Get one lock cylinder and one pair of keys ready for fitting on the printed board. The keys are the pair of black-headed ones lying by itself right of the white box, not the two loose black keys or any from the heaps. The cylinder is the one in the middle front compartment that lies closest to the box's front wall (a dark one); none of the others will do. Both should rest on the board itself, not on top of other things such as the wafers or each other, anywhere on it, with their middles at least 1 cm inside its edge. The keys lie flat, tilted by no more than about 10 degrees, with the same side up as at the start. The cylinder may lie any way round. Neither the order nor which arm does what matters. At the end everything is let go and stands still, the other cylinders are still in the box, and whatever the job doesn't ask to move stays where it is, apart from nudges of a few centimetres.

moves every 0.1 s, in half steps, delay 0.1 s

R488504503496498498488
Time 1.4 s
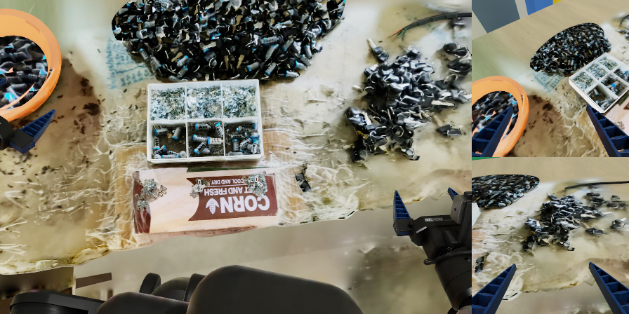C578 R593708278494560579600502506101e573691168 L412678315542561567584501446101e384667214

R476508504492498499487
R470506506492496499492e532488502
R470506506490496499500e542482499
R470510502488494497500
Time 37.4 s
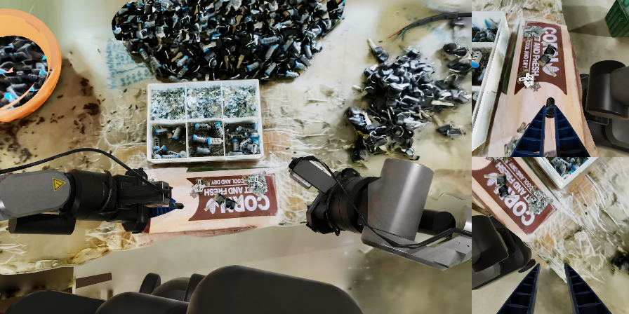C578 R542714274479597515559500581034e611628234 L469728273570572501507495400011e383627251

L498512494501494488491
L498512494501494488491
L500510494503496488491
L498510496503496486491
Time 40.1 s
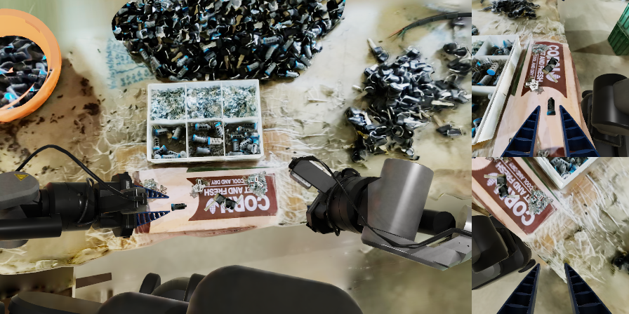C578 R542714274479597515559500581034e611628234 L466722272581558509511500401026e379628241

L496470496
L496472496
L496472498
L498476498
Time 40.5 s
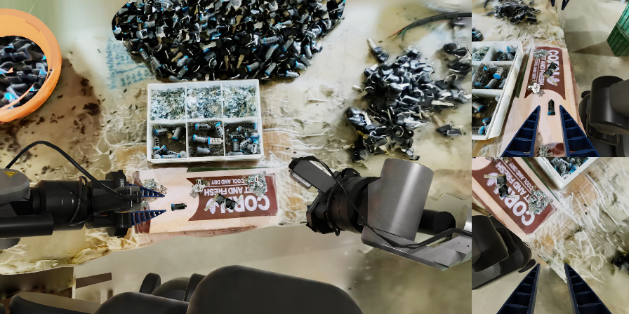C578 R542714274479597515559500581034e611628234 L465717272581558509511500401026e380622241

L498488498
L500498496
hold
hold
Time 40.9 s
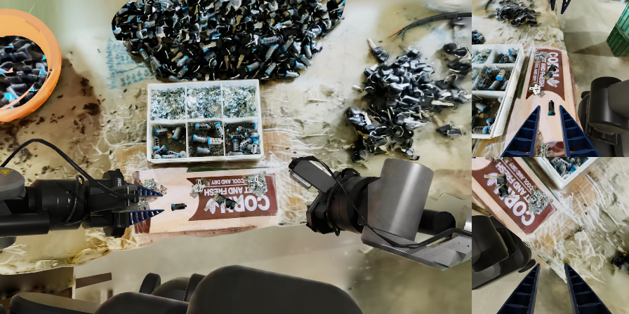C578 R542714274479597515559500581034e611628234 L465714272581558509511500401026e380619241

hold
hold
hold
hold
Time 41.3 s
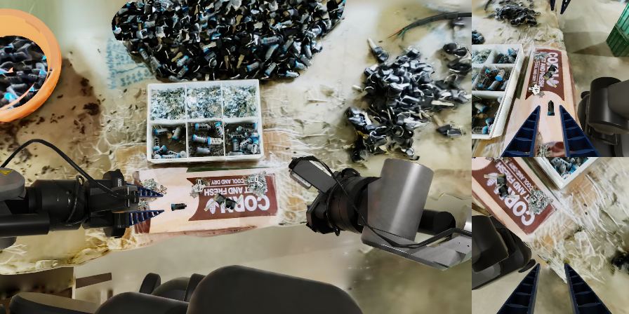C578 R542714274479597515559500581034e611628234 L465714272581558509511500401026e380619241

hold
hold
hold
hold
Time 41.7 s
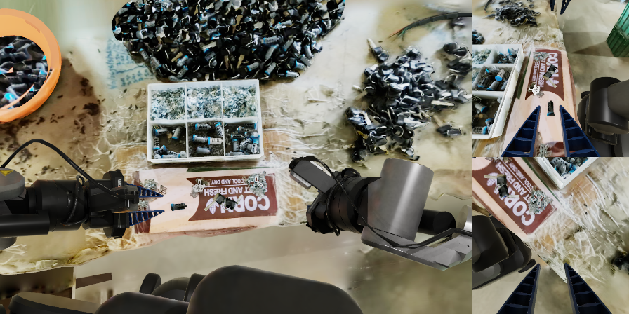C578 R542714274479597515559500581034e611628234 L465714272581558509511500401026e380619241

hold
hold
hold
hold
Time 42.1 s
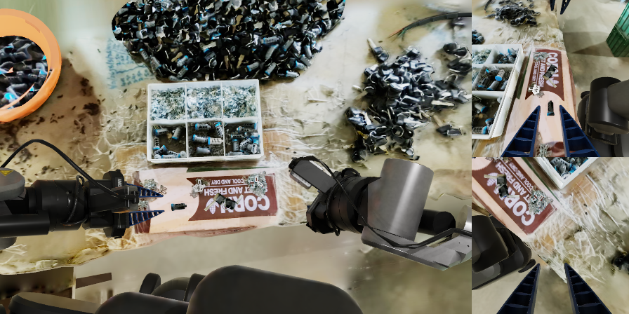C578 R542714274479597515559500581034e611628234 L465714272581558509511500401026e380619241

done
